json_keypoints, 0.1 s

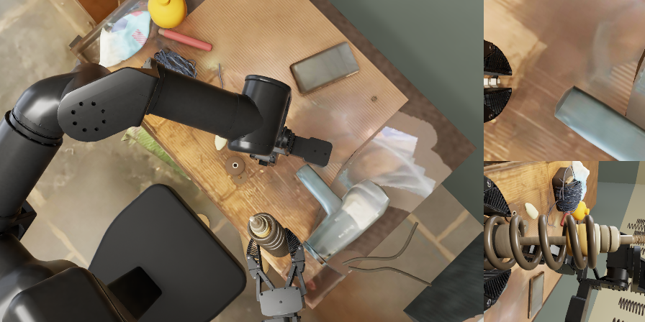R 346 -119 138, 55 79 -28, 83 -51 20, 59. L 479 8 19, 6 -12 -99, -86 -50 1, 14. Camera 347 -32 1061, 6 7 -100, 73 -68 0
{"right": {"points": [279.6, -213.3, 170.9, 312.8, -98.6, 129.6, 378.8, -139.3, 145.5]}, "left": {"points": [471.1, 23.0, 137.9, 464.2, -0.3, 19.2, 493.5, 16.7, 19.0]}}

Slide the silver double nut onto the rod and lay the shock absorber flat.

{"right": {"points": [279.5, -213.4, 170.5, 330.0, -109.2, 133.5, 361.5, -128.7, 141.1]}, "left": {"points": [461.8, 30.6, 158.3, 466.6, 3.1, 41.2, 483.7, 13.4, 41.2]}}
